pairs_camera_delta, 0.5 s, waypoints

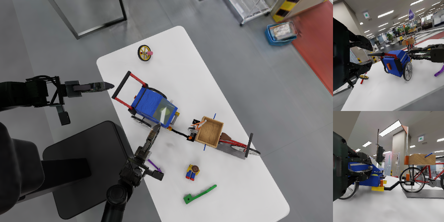R -39 72 775, 47 -86 22, 5 27 96, 16. L -228 -104 690, 89 -16 44, -44 -1 90, 37. Camera 899, 0 -24 -97

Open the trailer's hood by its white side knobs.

R: position x=-1 y=-24 z=-93 rotation rx=-8.7 ry=+17.5 rz=-4.6 grip=-1 | L: position x=+0 y=+0 z=-1 rotation rx=-0.1 ry=+0.1 rz=+0.0 grip=+1
